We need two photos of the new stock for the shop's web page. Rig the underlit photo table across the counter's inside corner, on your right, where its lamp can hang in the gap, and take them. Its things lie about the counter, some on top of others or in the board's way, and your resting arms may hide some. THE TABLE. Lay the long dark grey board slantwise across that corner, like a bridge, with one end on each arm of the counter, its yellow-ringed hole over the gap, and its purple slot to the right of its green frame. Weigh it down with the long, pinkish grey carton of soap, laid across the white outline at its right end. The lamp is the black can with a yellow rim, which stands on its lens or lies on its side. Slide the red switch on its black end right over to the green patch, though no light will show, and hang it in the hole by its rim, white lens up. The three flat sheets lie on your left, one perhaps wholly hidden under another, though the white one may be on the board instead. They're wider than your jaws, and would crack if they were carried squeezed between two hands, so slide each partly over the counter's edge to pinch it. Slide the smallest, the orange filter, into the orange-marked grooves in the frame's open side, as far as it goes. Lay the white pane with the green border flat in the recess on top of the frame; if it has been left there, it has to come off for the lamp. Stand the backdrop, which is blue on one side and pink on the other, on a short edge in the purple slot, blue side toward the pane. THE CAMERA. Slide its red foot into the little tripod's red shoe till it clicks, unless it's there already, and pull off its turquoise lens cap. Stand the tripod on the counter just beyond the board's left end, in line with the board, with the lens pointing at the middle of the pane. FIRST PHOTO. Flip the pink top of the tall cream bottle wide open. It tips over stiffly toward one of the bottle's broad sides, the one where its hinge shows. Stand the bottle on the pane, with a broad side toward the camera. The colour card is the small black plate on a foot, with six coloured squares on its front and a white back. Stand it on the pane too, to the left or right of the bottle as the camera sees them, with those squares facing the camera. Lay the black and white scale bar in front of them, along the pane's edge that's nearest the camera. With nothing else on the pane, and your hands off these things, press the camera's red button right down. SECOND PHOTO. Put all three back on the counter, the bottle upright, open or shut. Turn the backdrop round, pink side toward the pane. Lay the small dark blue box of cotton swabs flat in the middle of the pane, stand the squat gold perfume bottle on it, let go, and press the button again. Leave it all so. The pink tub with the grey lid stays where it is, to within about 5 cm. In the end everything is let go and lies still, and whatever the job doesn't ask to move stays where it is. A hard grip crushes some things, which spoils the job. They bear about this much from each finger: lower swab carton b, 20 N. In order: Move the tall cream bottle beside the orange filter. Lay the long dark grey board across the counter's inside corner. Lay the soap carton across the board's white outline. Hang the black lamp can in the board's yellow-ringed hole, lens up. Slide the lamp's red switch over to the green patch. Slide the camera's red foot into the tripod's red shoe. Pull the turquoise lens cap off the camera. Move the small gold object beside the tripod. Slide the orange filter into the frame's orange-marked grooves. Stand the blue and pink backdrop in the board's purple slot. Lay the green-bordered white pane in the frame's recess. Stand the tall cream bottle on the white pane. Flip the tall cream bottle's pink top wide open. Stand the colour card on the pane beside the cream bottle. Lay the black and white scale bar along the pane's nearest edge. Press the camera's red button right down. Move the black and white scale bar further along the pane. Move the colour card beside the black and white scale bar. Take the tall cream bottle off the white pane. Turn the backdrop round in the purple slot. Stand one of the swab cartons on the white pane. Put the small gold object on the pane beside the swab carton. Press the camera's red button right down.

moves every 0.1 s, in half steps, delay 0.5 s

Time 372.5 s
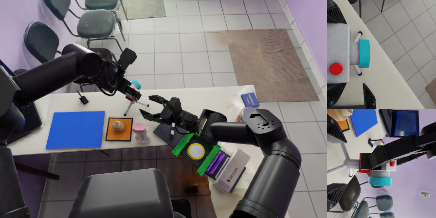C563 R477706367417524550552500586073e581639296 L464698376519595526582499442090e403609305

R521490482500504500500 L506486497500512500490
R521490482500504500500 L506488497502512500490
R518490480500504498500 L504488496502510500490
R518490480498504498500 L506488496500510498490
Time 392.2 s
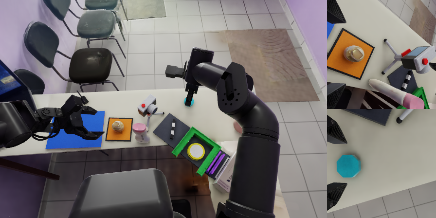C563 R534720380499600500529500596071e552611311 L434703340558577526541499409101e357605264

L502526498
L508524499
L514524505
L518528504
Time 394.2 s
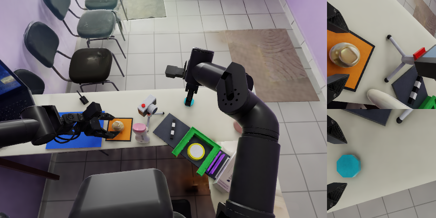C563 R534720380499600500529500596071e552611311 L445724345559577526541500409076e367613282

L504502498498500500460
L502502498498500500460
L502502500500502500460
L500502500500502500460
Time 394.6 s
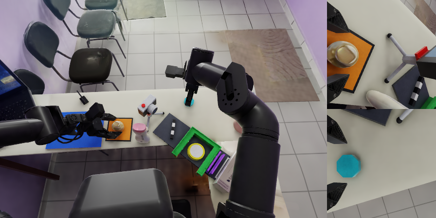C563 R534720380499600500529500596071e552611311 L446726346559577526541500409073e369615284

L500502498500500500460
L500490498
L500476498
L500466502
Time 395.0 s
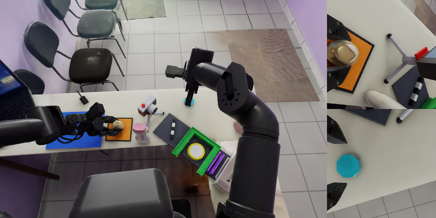C563 R534720380499600500529500596071e552611311 L447726346559577526541500409046e369615284

L501464506
L501474506
L498486504
L498496502
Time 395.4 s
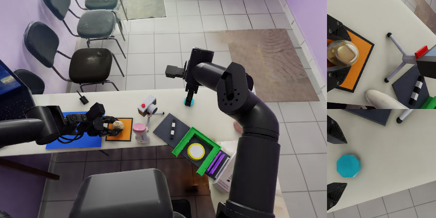C563 R534720380499600500529500596071e552611311 L447726345558577526541499409046e369614284

hold
hold
L501498508e502500502
L504496526502500502490e507506509
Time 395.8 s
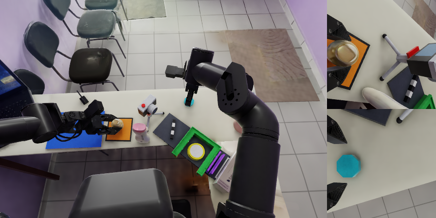C563 R534720380499600500529500596071e552611311 L447721346559577526541500409046e368611282

L510496551504500506490e514516519
L522492570504498506490e522526526
L529490584504496504490e527534532
L534486587504494502490e531540534
L535484585502490500490e533544531
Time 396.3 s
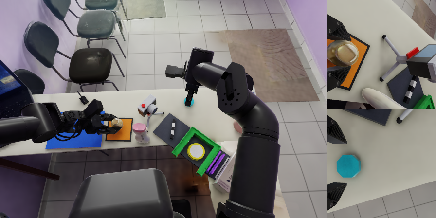C563 R534720380499600500529500596071e552611311 L447720347558577526541500409046e368612283

L535484579500488496490e532546527
L530486568497486492490e530544524
L522492550495486492490e526540518
L517496535493490493490e521532512
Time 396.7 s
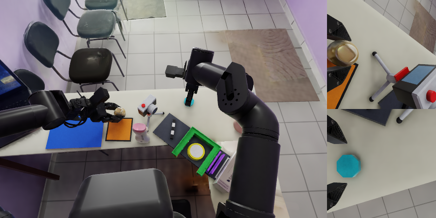C563 R534720380499600500529500596071e552611311 L450718362554578530543505410046e372617288

L514498521496494494490e515522507
L507502507e506510503
L504502500
hold
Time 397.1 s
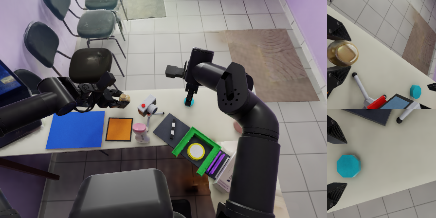C563 R534720380499600500529500596071e552611311 L454714378553577535552503414046e378624293

hold
hold
hold
L502512500
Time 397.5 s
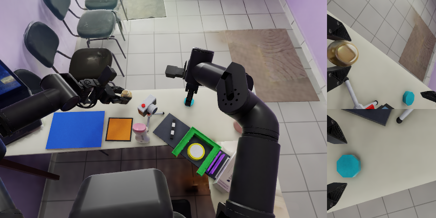C563 R534720380499600500529500596071e552611311 L456714381554577535555500417046e380628294

L502522500
L500528498
L500524500
L500522500
L500520500
L500518498
L502516498
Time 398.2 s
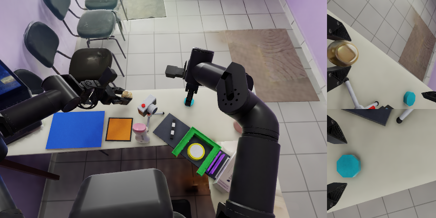C563 R534720380499600500529500596071e552611311 L456716381554577535555500416046e381629294

L500514500
L500514500
L500512500
L502512498
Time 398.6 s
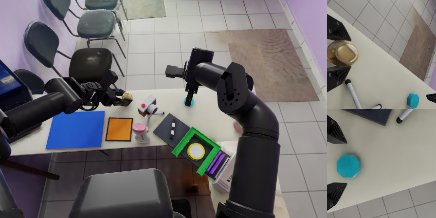C563 R534720380499600500529500596071e552611311 L456720382554577535555500417046e382631294

L500510498
L500510498
L500510500
L500510500
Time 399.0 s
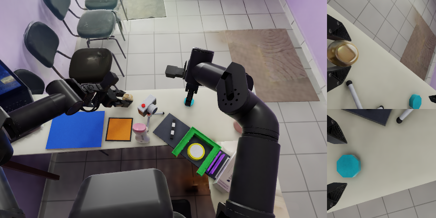C563 R534720380499600500529500596071e552611311 L456723382554577535555500417046e383633295

L500508500
L500508500
L502508500
L500508498
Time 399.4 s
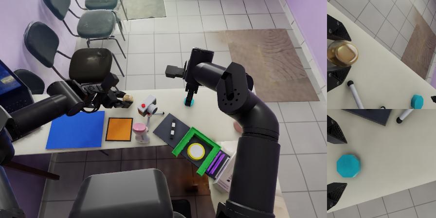C563 R534720380499600500529500596071e552611311 L456724382554577535555500417046e383634295

L500508498
L500510500
L500510500
L500506498
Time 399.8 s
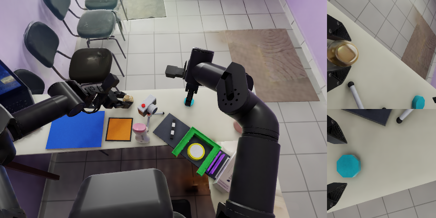C563 R534720380499600500529500596071e552611311 L456726382554577535555500417046e384634295

hold
hold
hold
hold
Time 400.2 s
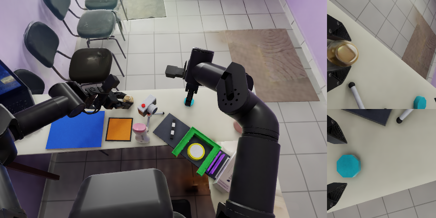C563 R534720380499600500529500596071e552611311 L456727382554577535555500417046e384635295

L500502498500500500530
L500502498500500500530
L500502498500500500527
L500500502500500500513
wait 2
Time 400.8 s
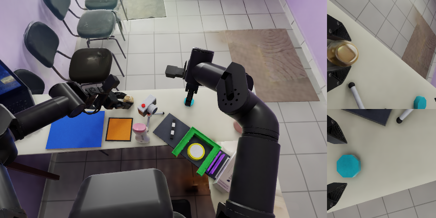C563 R534720380499600500529500596071e552611311 L457727382554576535555500417047e384635295

hold
hold
L494490497
L487480491
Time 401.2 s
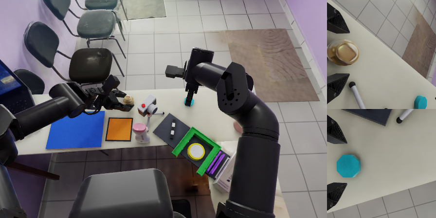C563 R534720380499600500529500596071e552611311 L457728381554577535555500417075e384635295

L481474492
L479472494
L482476496
L482476496
L481476494
L479474492
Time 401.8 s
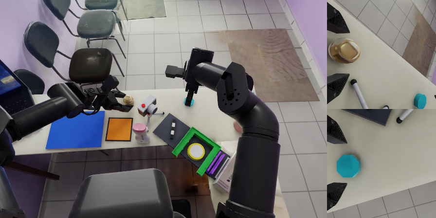C563 R534720380499600500529500596071e552611311 L456726380554577535555499416075e382634294

L479474492
L481478494
L487490493494486504474
L493500491489472507474
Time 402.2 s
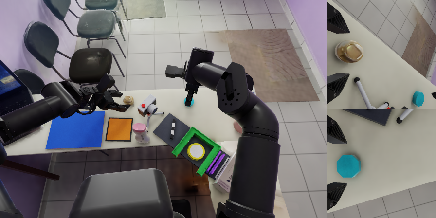C563 R534720380499600500529500596071e552611311 L453722378554577535555499416075e378632292

L503498488487470507480
L503500488487472507492
L503500490489472507500
L503502490489470507500
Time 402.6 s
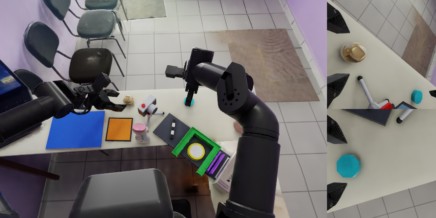C563 R534720380499600500529500596071e552611311 L449718376552577535557499418073e375629290

L505504486487470507500
L503506486486472505500
L501504494492484503500
L501504494492486505500
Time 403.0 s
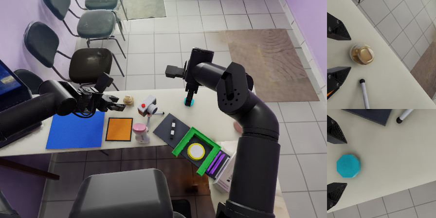C563 R534720380499600500529500596071e552611311 L447720374539584538574495433050e376628291

L499506490490480505500
L503504492492482505500
L499504494492482505500
L501502494492482503500
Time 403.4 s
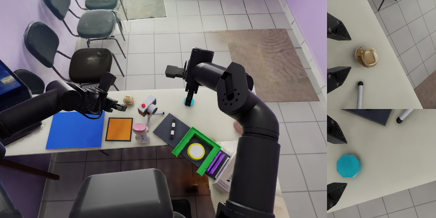C563 R534720380499600500529500596071e552611311 L448720371527589537587494451050e379629293

L501504494494484503500
L501504494494486503500
L501504494494486503500
L502502496494486503500
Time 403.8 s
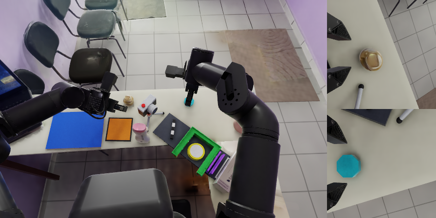C563 R534720380499600500529500596071e552611311 L447722369519592535593495463050e381630294

L501504494494486503500
L502504496494486504500
L502502496496490502500
L504502496496490500500
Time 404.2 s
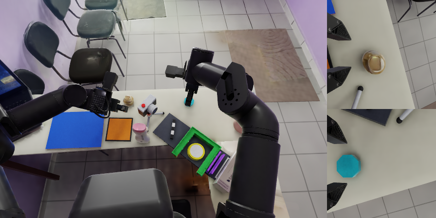C563 R534720380499600500529500596071e552611311 L447722368512594532597496475050e383631296

L499504494494486503500
L501504494492486505500
L501502494492486503500
L502502498496490500500
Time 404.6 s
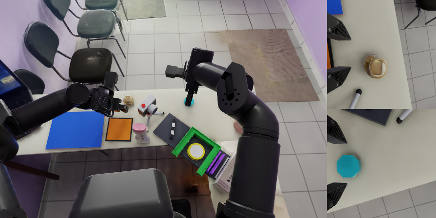C563 R534720380499600500529500596071e552611311 L446723367507595529599498485050e385632297

hold
hold
hold
hold
